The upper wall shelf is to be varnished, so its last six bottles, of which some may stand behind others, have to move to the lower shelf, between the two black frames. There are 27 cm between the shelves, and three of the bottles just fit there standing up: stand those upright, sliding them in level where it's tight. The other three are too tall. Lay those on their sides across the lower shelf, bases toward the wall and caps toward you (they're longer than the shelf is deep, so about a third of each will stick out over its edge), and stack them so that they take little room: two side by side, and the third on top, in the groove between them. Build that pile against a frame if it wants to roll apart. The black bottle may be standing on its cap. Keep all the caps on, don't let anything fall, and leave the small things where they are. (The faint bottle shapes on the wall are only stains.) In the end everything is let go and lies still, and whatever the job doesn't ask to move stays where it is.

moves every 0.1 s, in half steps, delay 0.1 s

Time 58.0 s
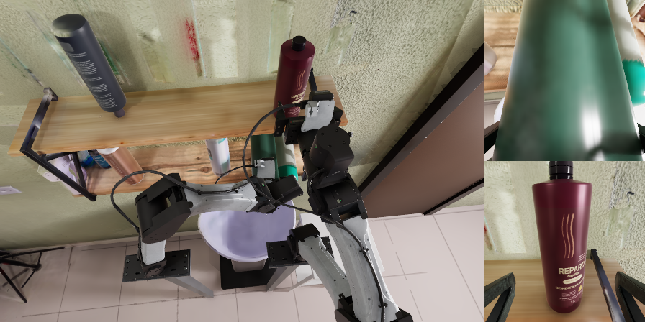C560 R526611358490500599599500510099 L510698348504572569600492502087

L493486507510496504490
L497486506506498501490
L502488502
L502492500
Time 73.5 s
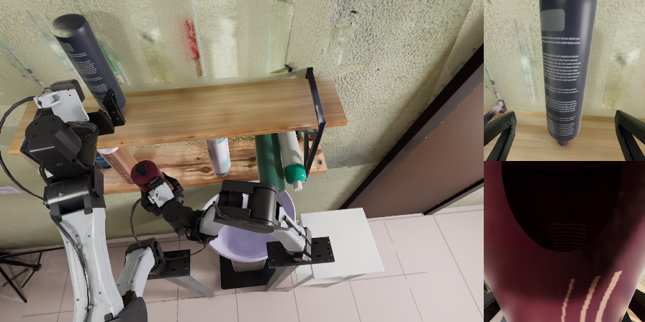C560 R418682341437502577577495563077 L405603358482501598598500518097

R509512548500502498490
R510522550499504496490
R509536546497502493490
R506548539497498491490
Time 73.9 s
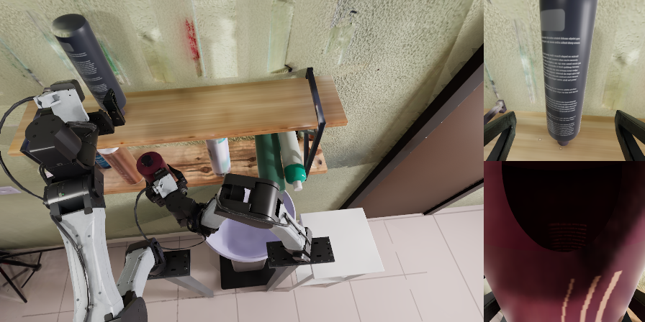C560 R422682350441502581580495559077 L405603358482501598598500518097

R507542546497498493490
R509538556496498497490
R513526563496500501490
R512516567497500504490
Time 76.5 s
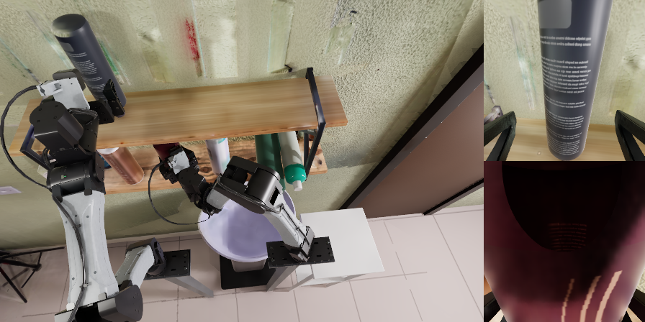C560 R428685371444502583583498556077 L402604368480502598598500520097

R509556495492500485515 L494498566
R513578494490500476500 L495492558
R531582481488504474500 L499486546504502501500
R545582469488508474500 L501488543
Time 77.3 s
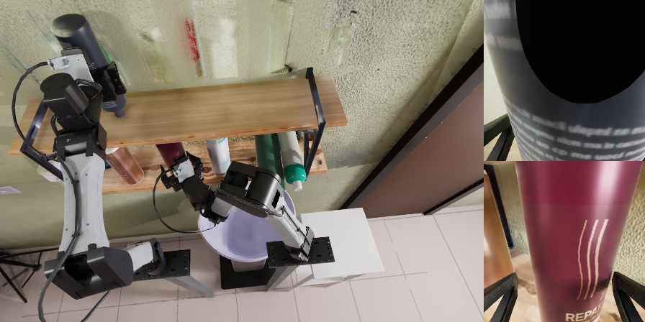C560 R433686362444501583583500556094 L399605384480503598598500520087

R570460414458474512500 L508494501502502500460
R564446425449468516500 L508494501502502500460
R561444435443466515500 L508494501502502500460
R558448438441464515500 L508496501502502500460
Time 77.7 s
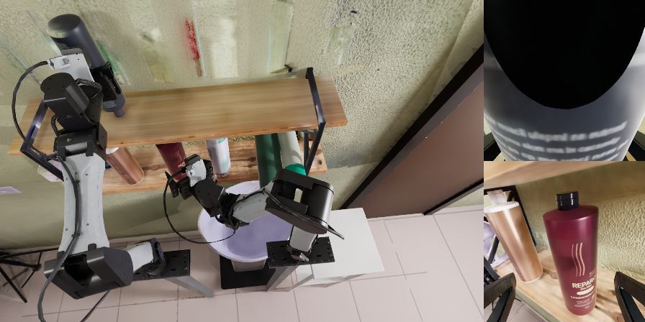C560 R442671349434510574575518564097 L399605385480503598598500520070

R561450445437464513500 L509458491508502501490
R557438448435462514500 L509420483516502502490
R563406449432458518500 L516380460521506497490
R569390448430456519500 L526354439523510494490
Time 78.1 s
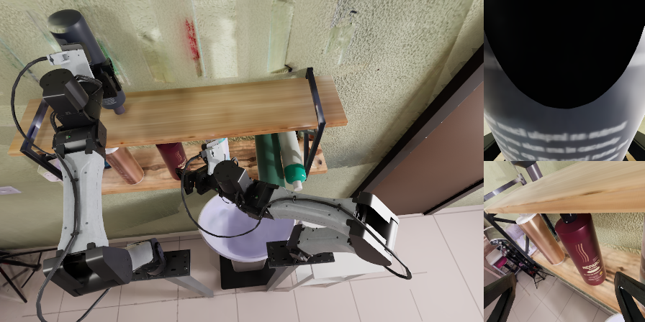C560 R455656343423526558563542565097 L400601385481501598598501519070

R579380450430456519500 L555390432513526470490
R583376448430454521500 L583434432502542450490
R588378455434458522500 L606492444488554431490
R587376459438462523500 L617514449484560423490
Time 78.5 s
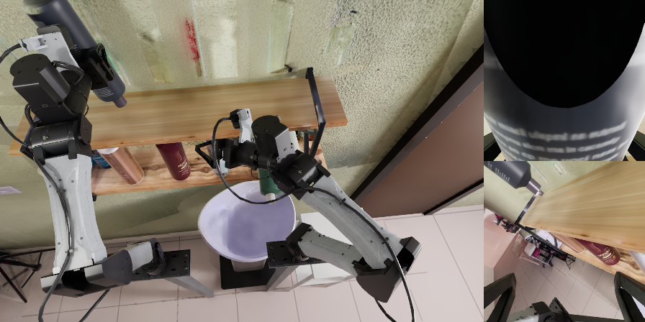C560 R473630342414532540550568553097 L407588376491503600599486509070

R575400473444472524500 L621526452478560420490
R565416486450482525500 L621530450474558419490
R547462497455492517500 L625536449470556418490
R533488509462500510500 L623548448464554418490
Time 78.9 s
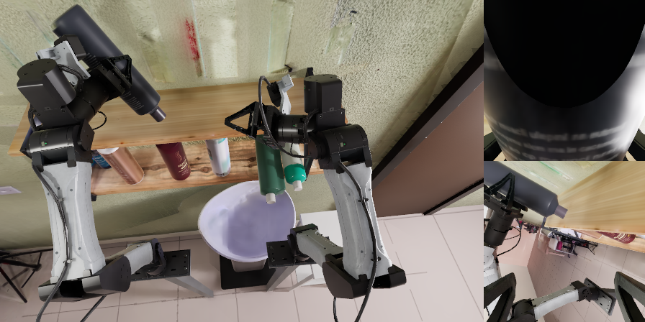C560 R490610340410532530541586532097 L424594372521514597585449488070

R515512508473498506500 L621564450454554418490
R503518507483496503500 L619568454450552419490
R497524504486494502500 L617564453446552421490
R499526506486496500500 L615558451445550423490
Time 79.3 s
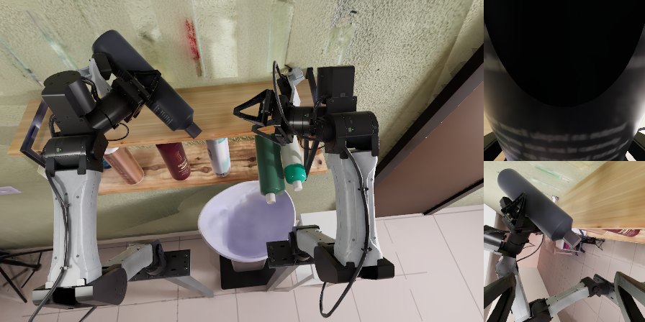C560 R493607340409531528538589524097 L443604367551518584555418484070

R499528506486496500500 L613552449445550427490
R499530506484496500500 L612552447442550430490
R499526508488496500500 L599548451446546441490
R499522508490498500500 L584546454449542450490
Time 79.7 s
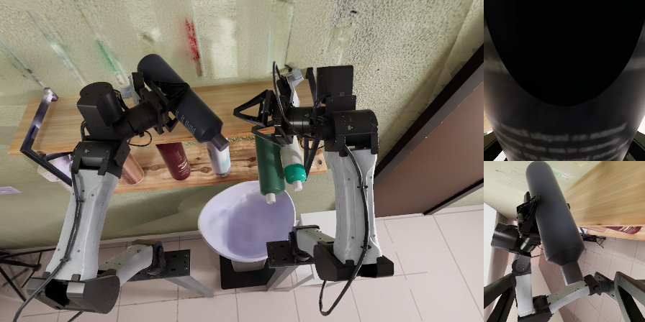C560 R493607340409531526537590522097 L461612362576513564521402495070

R499518504492498499500 L560534467467530466490
R500512502 L540528476481520479490
R500506502 L521520485489512490490
L508518487491506495490
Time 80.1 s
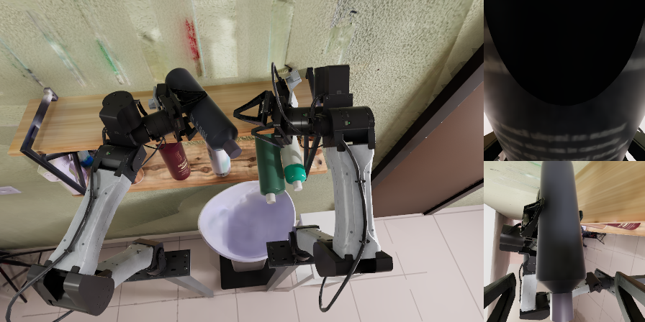C560 R493610341409533524538591520097 L471616359585506552504400506070

L504512488492504497490
L502512490494504497490
L502512490496504499490
L502512490
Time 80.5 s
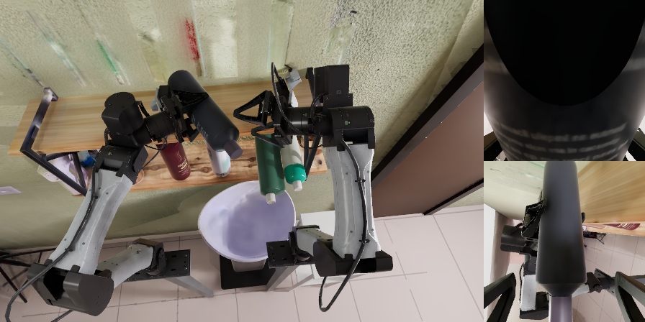C560 R493610341409533524538591520097 L472616359586506551503400508070

L500508490
L499502492
L499498492
L499498496
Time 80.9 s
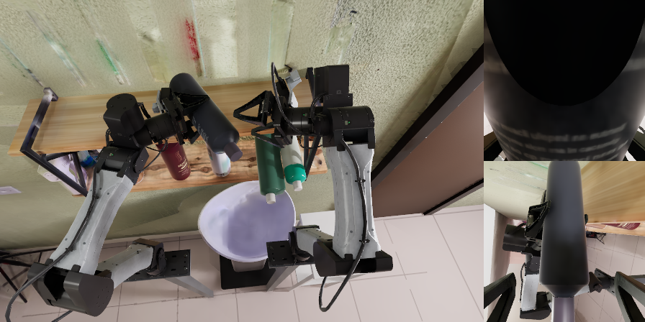C560 R493610341409533524538591519097 L472618358587507549503400509070

hold
hold
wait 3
R495510505492508499500
R489520508482514497500
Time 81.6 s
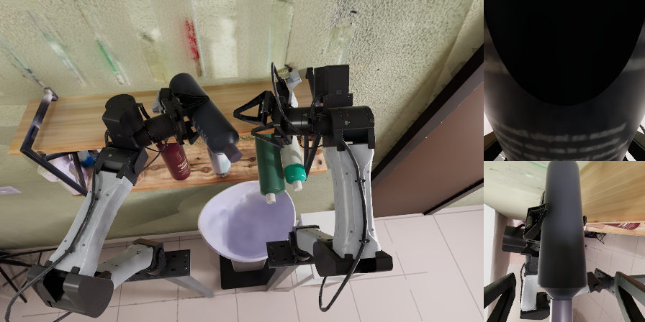C560 R493610341409533524538591519097 L472617358587507549503400509070

R469526505480514497500
R452524499482510497500
R446520496488510498500
R449520500492510499500
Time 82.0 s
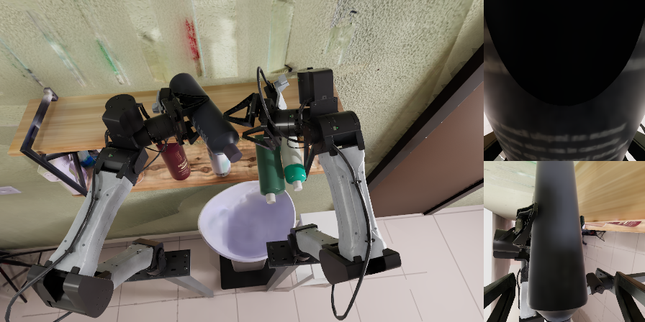C560 R486614342409535523539591515097 L472617358587507549503400509070

R454520499496510499500
R458516499498510500500
R461508492504504501500
R463500488508500503500
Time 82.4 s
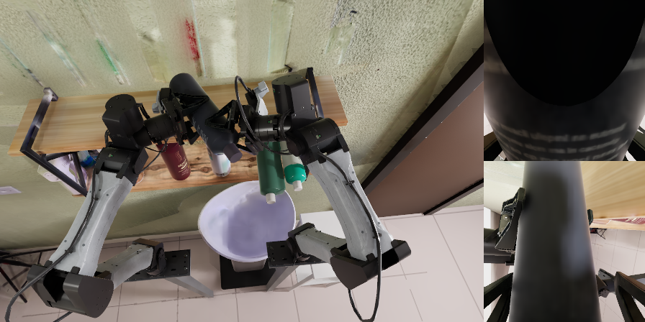C560 R476618341409536521539591514097 L472617358587507549503400509070

R479496491506500503500
R495494495
R502490498504506503460
R502488498504504503460
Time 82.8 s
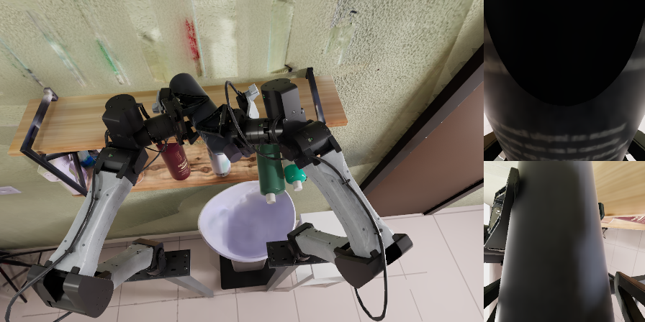C560 R472619340408535519538591517088 L472617357587507548503400509070

R504490499502506502460
R506494501502508500460 L497494504
R506494501502508500460 L497494504
R506494503502506500460 L497494504
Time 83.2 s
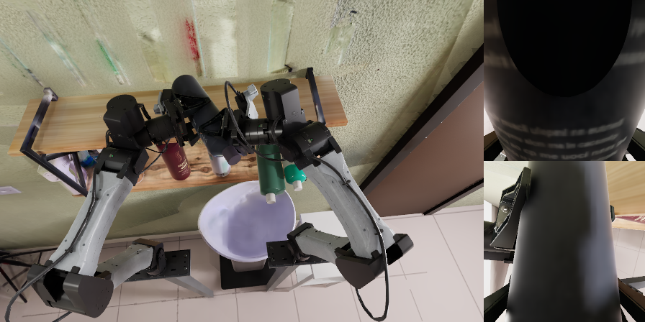C560 R472618339408534519537591518071 L473618357588507547503401510070

R505494505 L495496505
R504494503 L495496505
R505476495509500505490 L496512512496496501528
R506458489517498509490 L498528516490494502528
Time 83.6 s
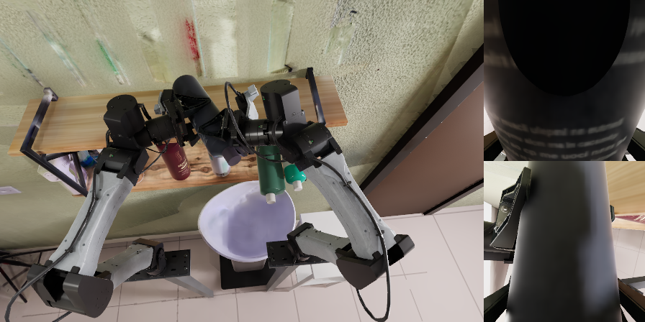C560 R472618339408534520538591517071 L473618356588507546503401510072

R506452485521496511490 L497536518488496502522
R501446480522490512490 L500542512486500502500
R497454481519488511490 L492534489490510502500
R497460483517486509490 L483528467492518501500
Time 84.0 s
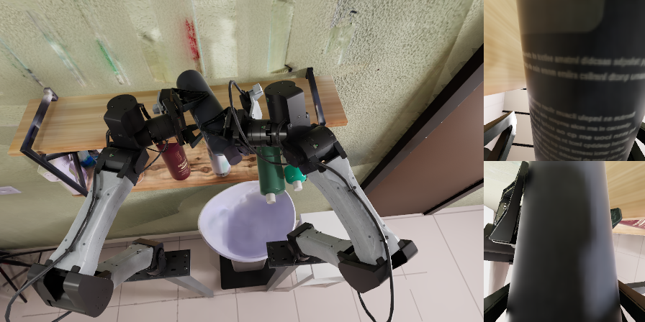C560 R473616339409532525537591518071 L472618358586508550503401510097

R497460483517486509490 L454514442498522500500
R497460483517486509490 L440500420504526499500
R497460483517488509490 L434488407510526500500
R497460483517488509490 L439484399514526502500
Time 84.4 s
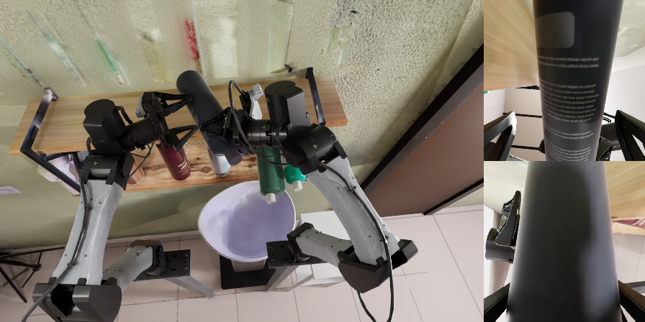C560 R473616339409532524537591518071 L461617354586506551503400507097

R506470477526488502490 L463490415508522503500
R517486470533490497490 L486484431504518501500
R541510448538494488490 L504480450506518501500
R558534428540496480490 L509484465506516501500
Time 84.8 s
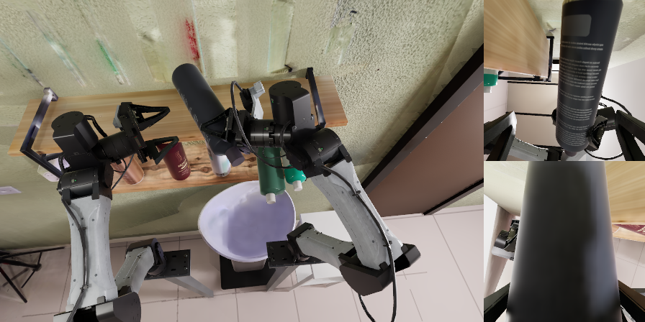C560 R475612336407528525535588531071 L452615344586506551504400506097

R577568411541498470490 L510492477504516499500
R585586408544498466490 L509494481502514498500
R588608415541498460490 L508498485498514498500
R587618422537498455490 L508498485498512498500
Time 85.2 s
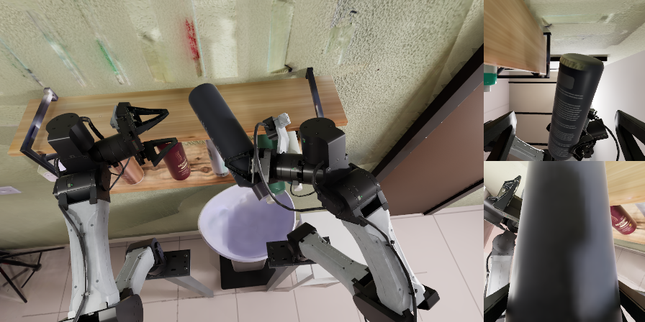C560 R490620318411533530544575548071 L452613341587506549505400502097

R584642456527504445490 L506498489498510498500
R581664488516512436490 L503500492498506498500
R580678531507526428490 L503500496
R584678558504536424490
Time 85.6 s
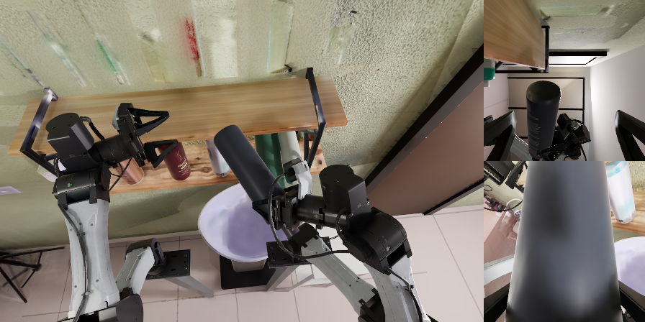C560 R504640307422550538562555555071 L453613339589505546505400502097

R584660596507550426490
R585644618509558429490
R582622636514560435490
R582610638513558439490
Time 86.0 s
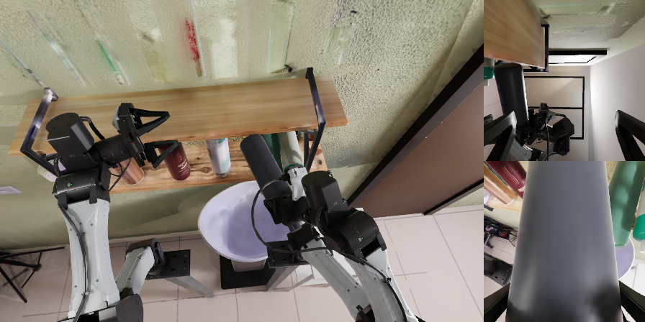C560 R514663318450568553585529543071 L453613339589505545505400502097

R588616665511570441490
R597610695515584444490
R594590703517586458490
R593554697522590473490
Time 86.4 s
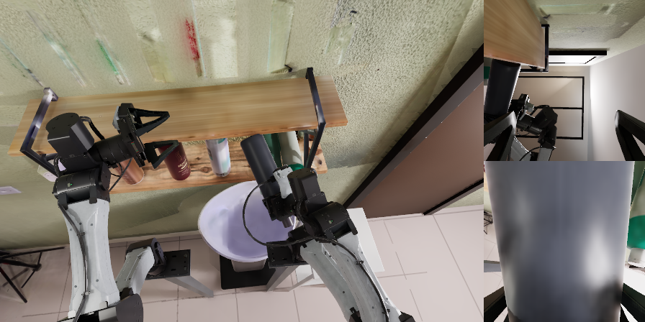C560 R514684330464578552587509548073 L453613339589505545504400502097

R594500664530590492490
R500500500500500500490 L500500500
R500500500500500500490
R495488517508506503490
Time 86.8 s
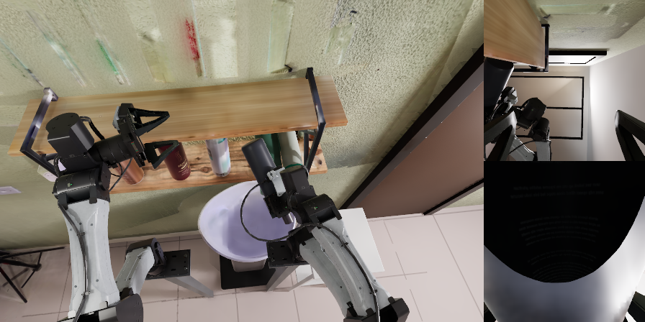C560 R516692333472582550587500549071 L453613339589505545504400503097

R503502496498506500490
R505504495496506499490
R505506495494506499490
R505508495494506499490
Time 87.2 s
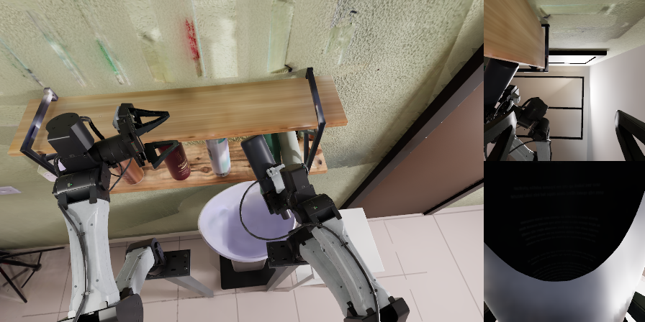C560 R516690335471580553587500549071 L453613339589505545504400503097

R505508495494506499490
R505508495494506499490
R503506496494504499490
R500504498
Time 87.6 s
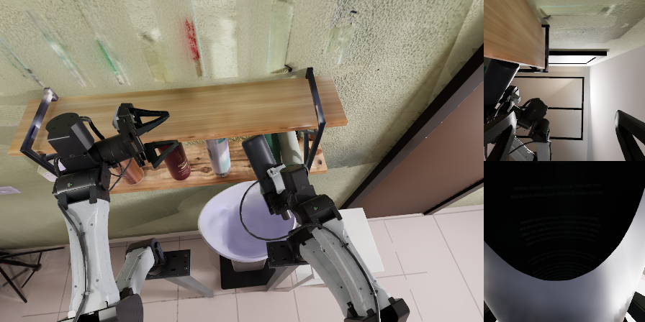C560 R516691334471580553588500548071 L453613339589505545504400503097

hold
hold
hold
hold
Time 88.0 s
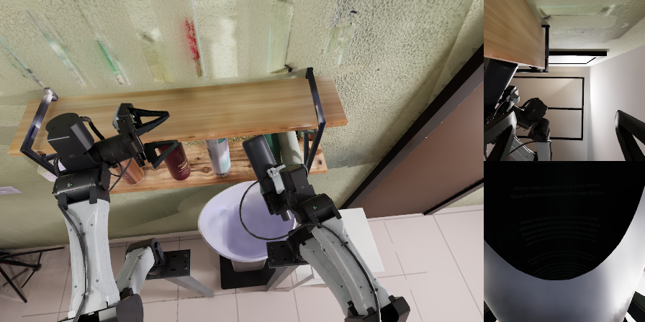C560 R516691334472581552588501547071 L453613339589505545504400502097

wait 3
R502496498502508500490
R505494495502518500490
R500494488502518500490
R496492487504520501490
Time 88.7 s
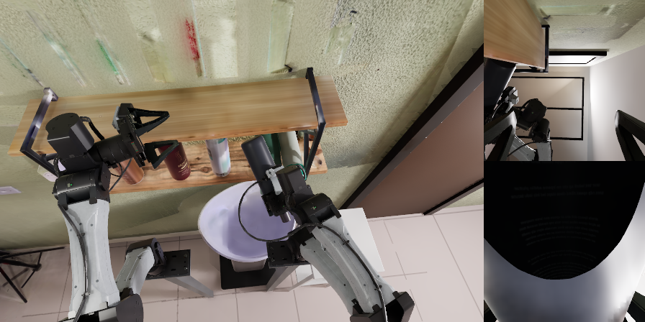C560 R515692333474582550589500546071 L453613339589505545504400502097

R491488491506518503490
R491486495508518503490
R492482497507518505490
R491482495507518505490
